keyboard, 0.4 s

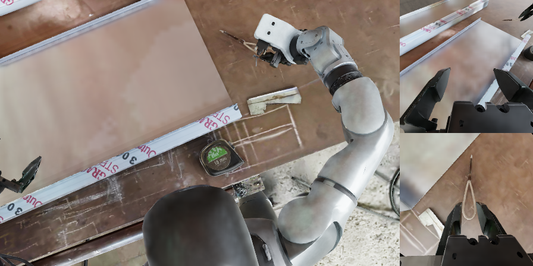R 143 900 317, -47 85 24, 45 -1 90, 25. L -334 794 87, 35 58 73, 91 -1 -42, 81. Camera 956, 0 99 15, 100 0 0

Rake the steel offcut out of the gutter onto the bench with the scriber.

R> a4 f18 w5 i2 e5 j3 x25
